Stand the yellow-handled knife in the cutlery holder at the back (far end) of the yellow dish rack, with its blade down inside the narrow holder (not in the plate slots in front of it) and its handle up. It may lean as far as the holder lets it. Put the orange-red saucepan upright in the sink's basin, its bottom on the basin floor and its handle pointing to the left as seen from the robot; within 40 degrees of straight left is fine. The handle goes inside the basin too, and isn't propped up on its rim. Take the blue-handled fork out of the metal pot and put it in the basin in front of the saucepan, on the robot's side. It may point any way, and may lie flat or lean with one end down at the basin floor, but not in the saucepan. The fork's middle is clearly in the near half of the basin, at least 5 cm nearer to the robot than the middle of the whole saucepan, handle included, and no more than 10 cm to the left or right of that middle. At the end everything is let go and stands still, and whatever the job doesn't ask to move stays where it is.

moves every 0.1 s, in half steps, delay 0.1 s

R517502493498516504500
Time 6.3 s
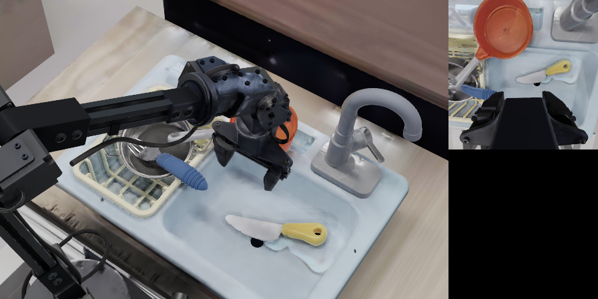C553 R508669369500599512415493552051

R539504481497534506500
R546514478497542510500
R544522474497544510500
R536532477497542512500
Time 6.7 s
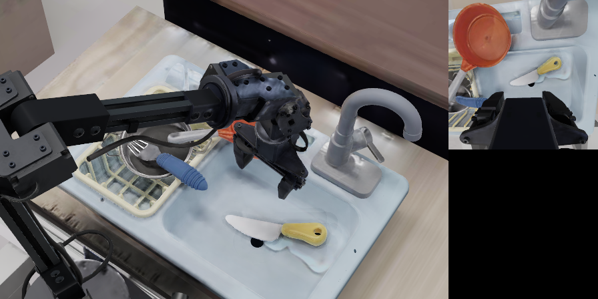C553 R514670367498599511427491567051

R533536481497542510500
R525540486497542510500
R521542490499542508500
R517538493499542508500
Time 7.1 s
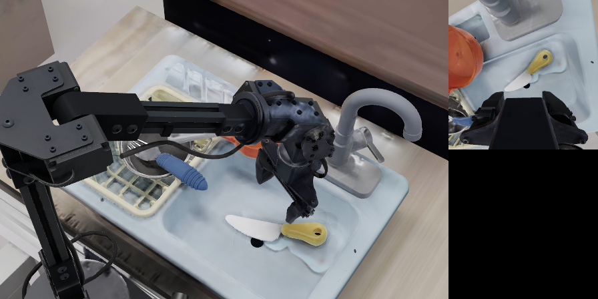C553 R518677364492599510449488585051

R515536493497542508500
R513532493497542508500
R515530493499542508500
R515526493499542508500
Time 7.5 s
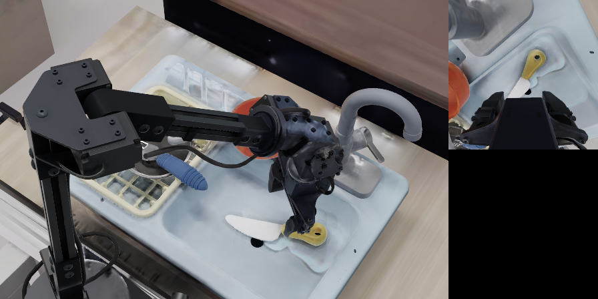C553 R519683364488599510475487596051

R515526491497542508500
R514516495498526502500
R514514495500524502500
R511516493500528504500
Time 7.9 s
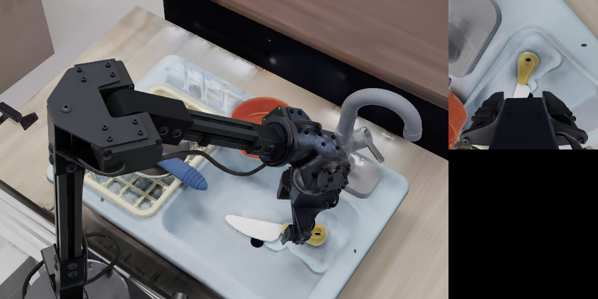C553 R521687363485598511496488599051

R511518493498526504500
R514516495498522502500
R514516495500520502500
R511516493500520502500
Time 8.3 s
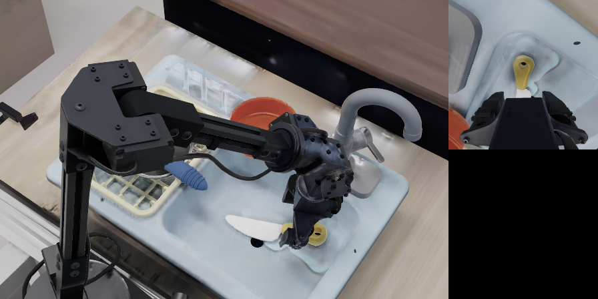C553 R521690363484598512510489599051

R511512493500514500500
R510506495500508500500
R508502495
R508502495
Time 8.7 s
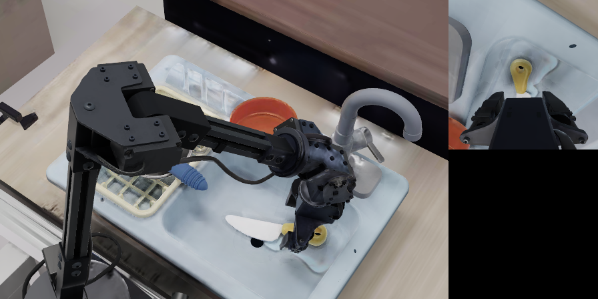C553 R522691363483598513516489598051

R508504495
R508504495
R506502498
R504500498
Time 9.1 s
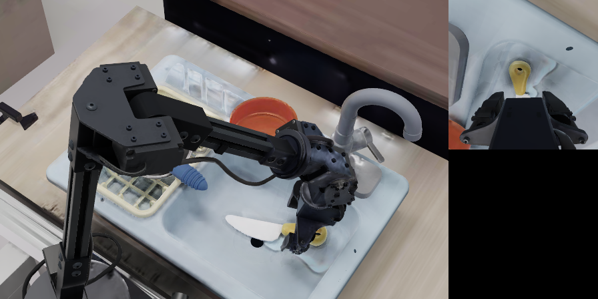C553 R523691362483598514517489598051

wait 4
R498506500
R496510502498498500500
R492510503
R492512501
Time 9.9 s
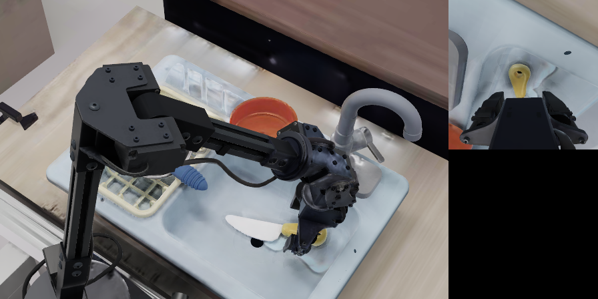C553 R523692362485598514519489598051

R492514501
R492512501
R490512501
R494514502
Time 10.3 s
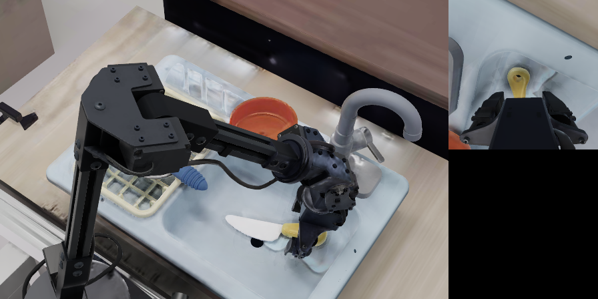C553 R524694362486598514519489597051

R492514501
R492514501
R492516503
R492514501
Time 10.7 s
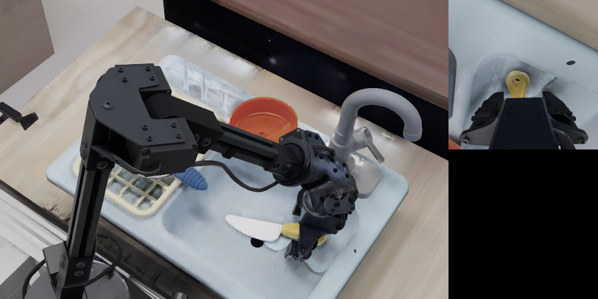C553 R524696362486598514521489597051

R492514503
R500500500500500500500
R500500500
R498504500
R496504500
R496504502496498502500
R496506500492498503500
R494508497488498505492
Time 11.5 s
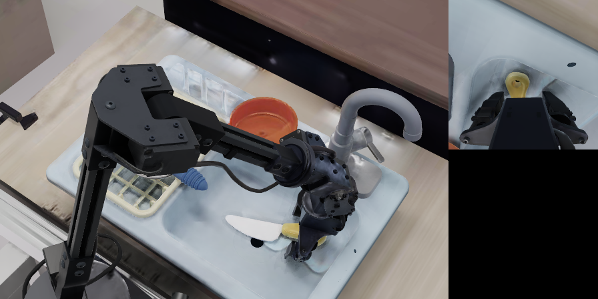C553 R524696362486598514522489597051

R492506499488496505492
R494506498492496505460
R492506501496494502460
R492506501496496502469
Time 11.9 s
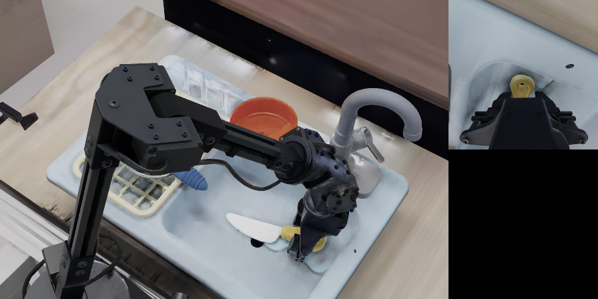C553 R525697362486599510523494597029

R492506501496496504473
R492504503498496504473
R494504500498496502473
R494504500
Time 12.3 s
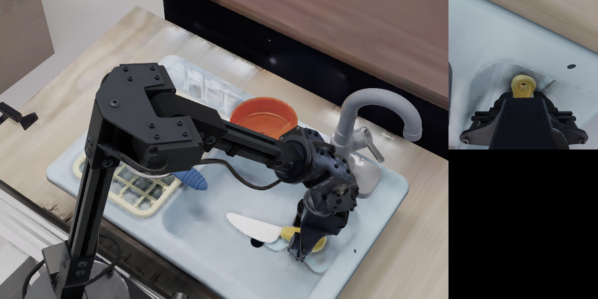C553 R525697362486599509522494597027

hold
hold
hold
R498470502505498490490
R500442502510498479490
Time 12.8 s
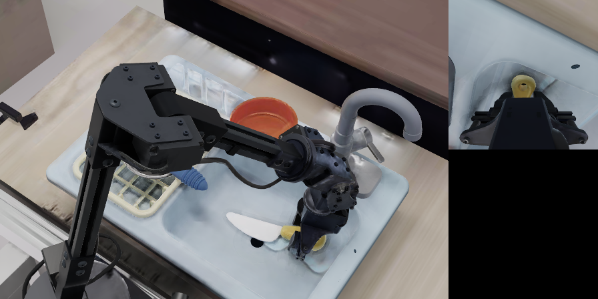C553 R524697362486599509521494598027

R500420502515498469490
R508408503521498460490
R506410503521498458490
R504410506521498458490
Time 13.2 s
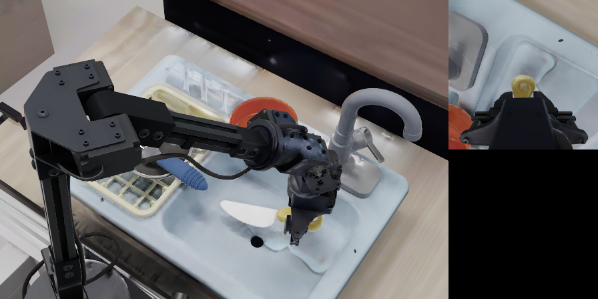C553 R523684363503599516515484598027

R503412508521498460490
R503412510521496460490
R496416522521490460490
R489424535519486464490
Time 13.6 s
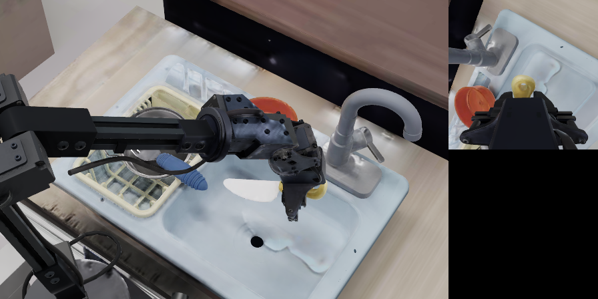C553 R523669365525593528505470595027

R484438549518478470490
R481448558518474472490
R477458562516474477490
R471462563516474479490
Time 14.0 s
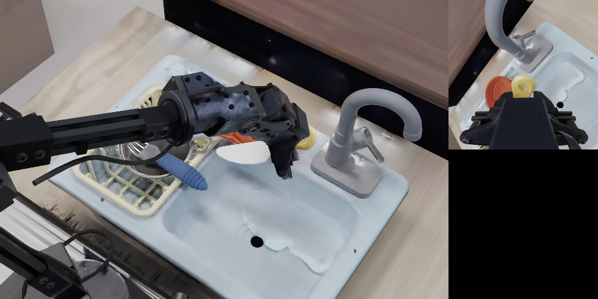C553 R519660375535584542483462591027

R469466563514474479490
R469466563516474479490
R469466563516474479490
R469468559518476480490
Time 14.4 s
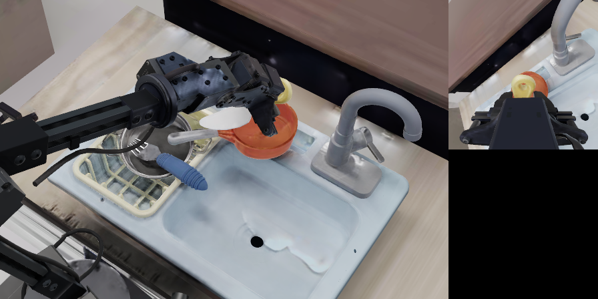C553 R512656388535576555460459582027

R465468557518476478490
R464468555518478476490
R460472551518478474490
R458474546520480474490
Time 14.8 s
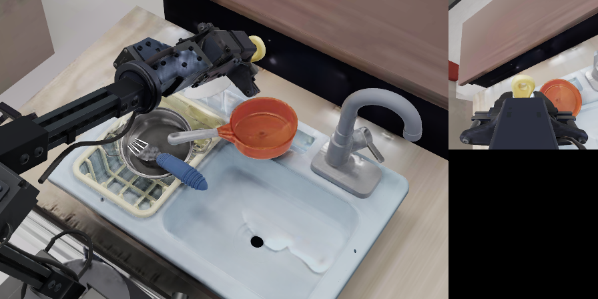C553 R505651400534564569440459568027

R457480538518482472490
R458480532518486470490
R460484521513490467490
R463486515515490467490
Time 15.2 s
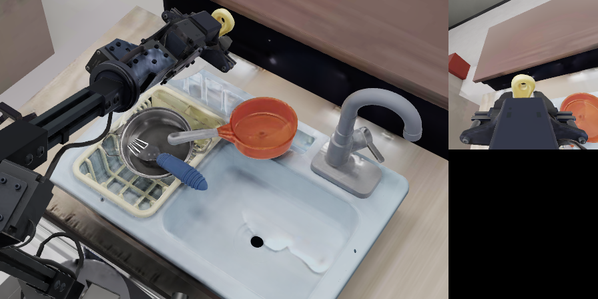C553 R496650408536549579424465555027

R476488506506498477490
R476492504502504480490
R474492504506504471490
R478494502504500480490
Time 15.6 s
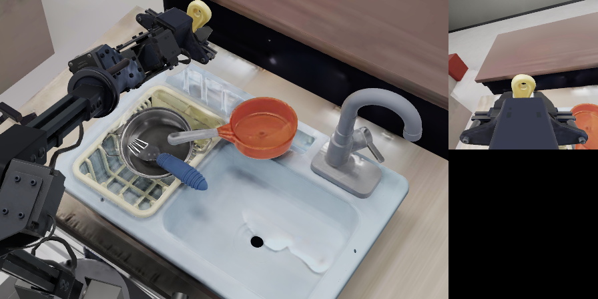C553 R490649410542539582417480552027

R484500499501502484490
R490500499500504480490
R490504499499502486490
R496504498499502492490
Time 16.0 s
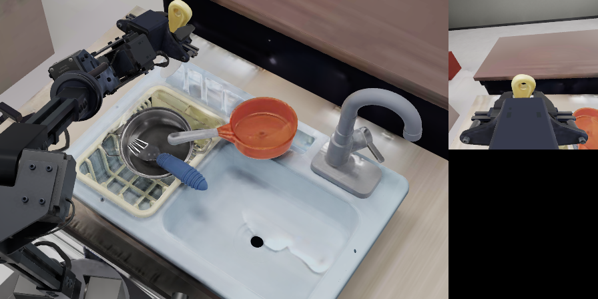C553 R486650411545534583414491551027

R502504498498504496490
R502504498498504496490
R504504498
R506506498500504498490
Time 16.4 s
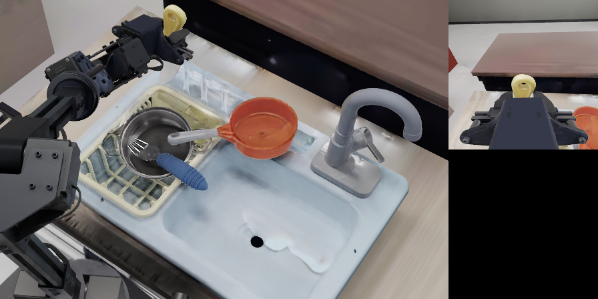C553 R484653412547535581414496551027

R506506498498504498490
R508500497
R508494497
R510490495
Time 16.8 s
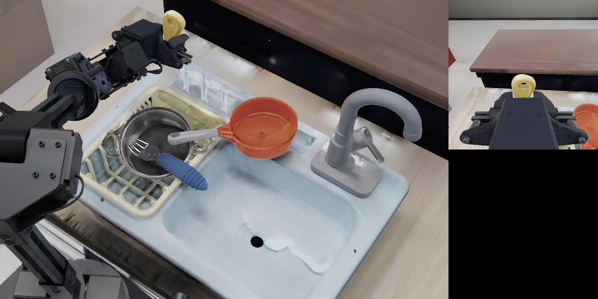C553 R484655412547537581414498551027

R508488495
R508490495
R508490495
R506494496
R506494498
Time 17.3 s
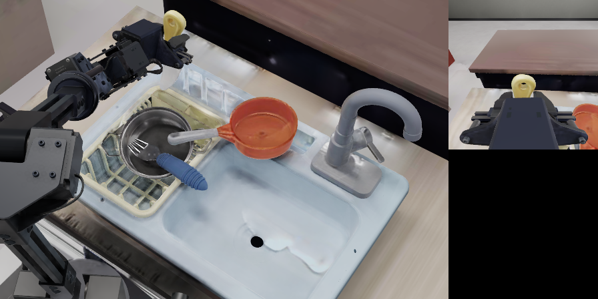C553 R484655412547536580414498551027

R504494498
R502494498
hold
hold
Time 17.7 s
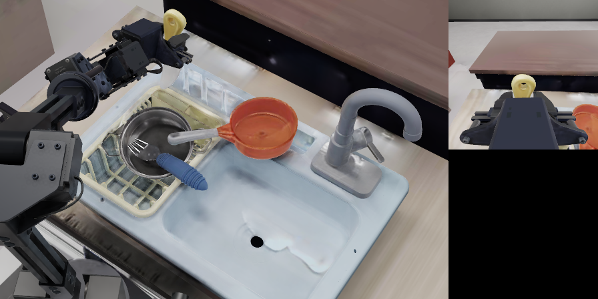C553 R484655412547536581414498551027

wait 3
R500508500
R500514500
R498512502
R496514502
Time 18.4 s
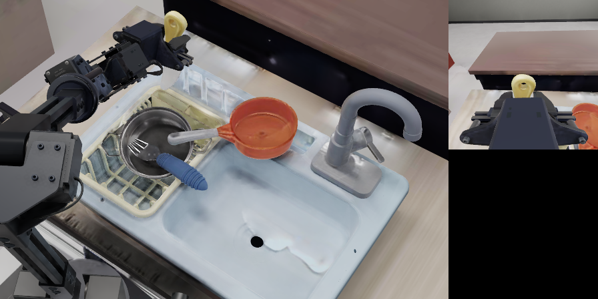C553 R484655411548535580415497552027

R496518502
R496518502
R498518500
R498518500
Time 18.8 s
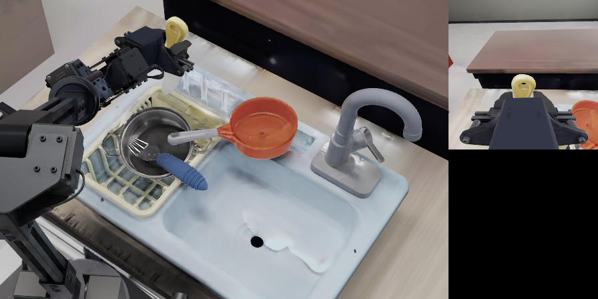C553 R485657411549535580415497553027

R496520500
R496516500
R494514500
R494518500
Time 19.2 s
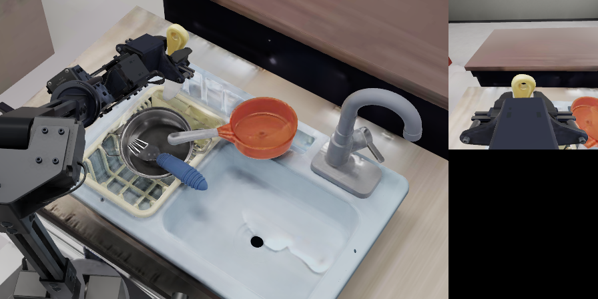C553 R485660411549535580416497554027

R494518500
R494518500
R492518501
R494518500
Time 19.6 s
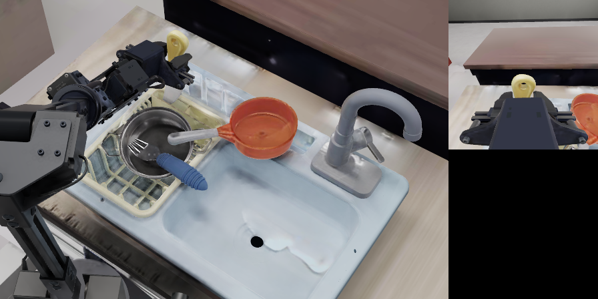C553 R485662410550535580416497554027

R492516503
R494518500
R492516501
R494518500
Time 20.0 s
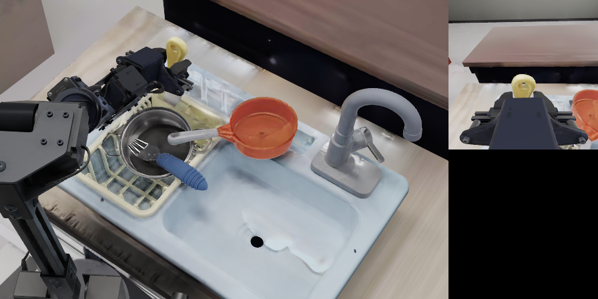C553 R485665410550535579416497554027

R494518500
R492518501
R492510503
R494506504
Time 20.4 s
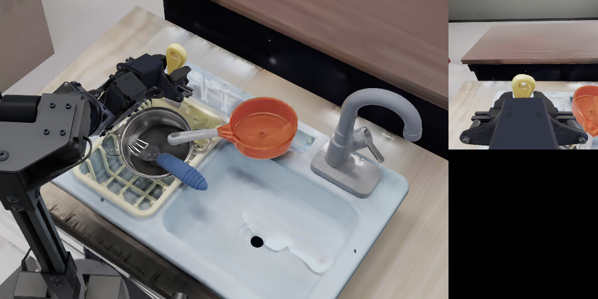C553 R484667409550535579416497554027

R494504504
R494504502
R494506502
R496502502
hold
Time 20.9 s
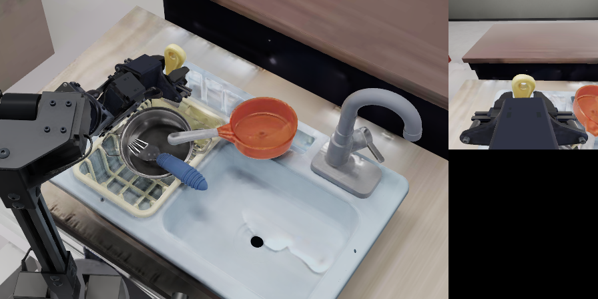C553 R484667409549535580415498553027

hold
hold
R500502502498500502514
R500500500498500500514
R500500500500500500512
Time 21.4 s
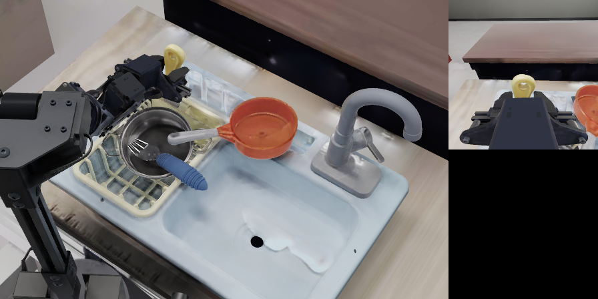C553 R484667410549535580415498553033

hold
hold
hold
hold
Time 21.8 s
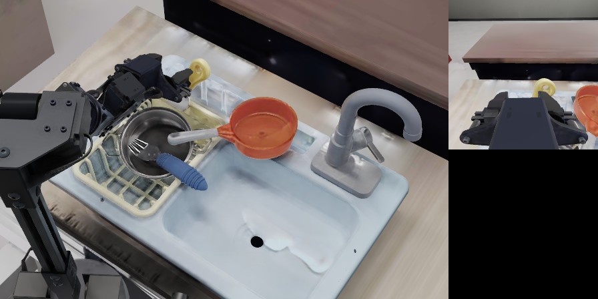C553 R484667410549535580415498553039

hold
R495488488502498506500
R488476477507496509500
R493470468510498521500
R497476466507498532500
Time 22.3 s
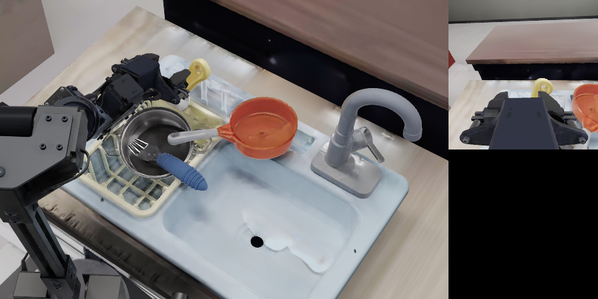C553 R482665407546536581415492552039

R511478465505504534500
R527482464503512534500
R533486465501516532492
R537490467498518530492
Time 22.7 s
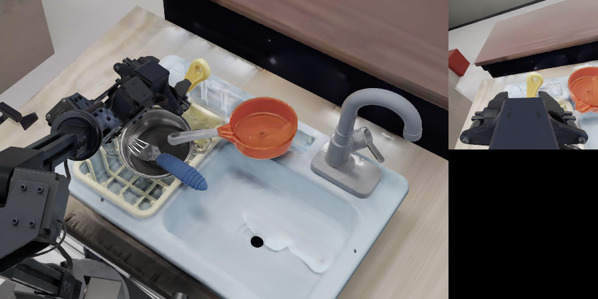C553 R484662401538545581420471553038

R537494467497520532495
R538492469494520531500
R540490471494524529500
R540490473492526527500
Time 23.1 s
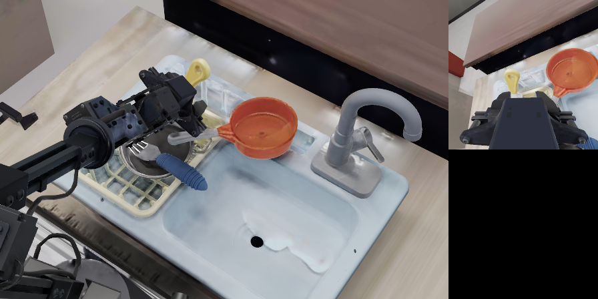C553 R490664394535558573436457564032

R540492473488526523500
R540492475488524521500
R542498474488524525500
R542500476488524525500
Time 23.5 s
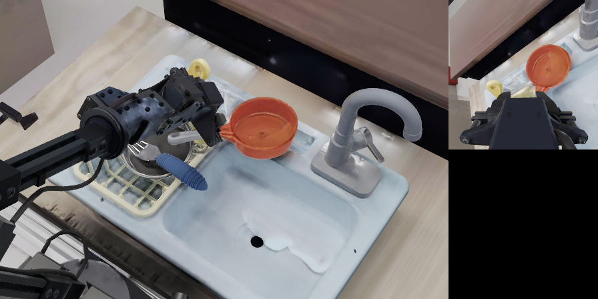C553 R498663389534570562456453577032

R539506481486524525500
R537508485484524525500
R535510487480520526500
R531512489478518526500
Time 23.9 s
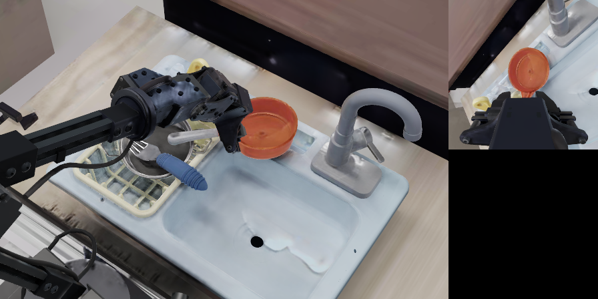C553 R505664385529582549477456587032

R527514492478518526500
R523514492478518526500
R519514492476518524500
R517514493476516522500
